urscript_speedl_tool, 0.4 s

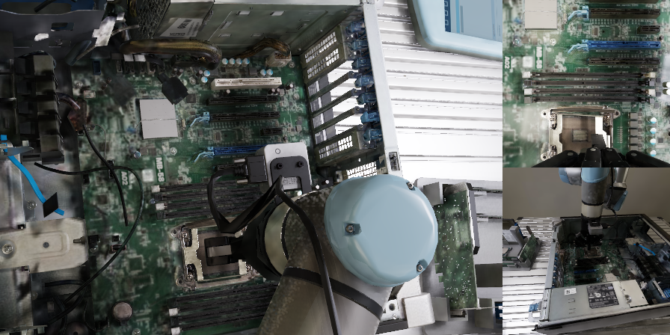R 237 687 37, 1 100 0, 99 -1 13, 0. Camera 745, 33 93 17, 94 -34 0

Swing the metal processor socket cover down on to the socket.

speedl(in_tool([0.000, 0.003, 0.008, 0.00, 0.00, 0.00]), a=5)
rq_move(255)
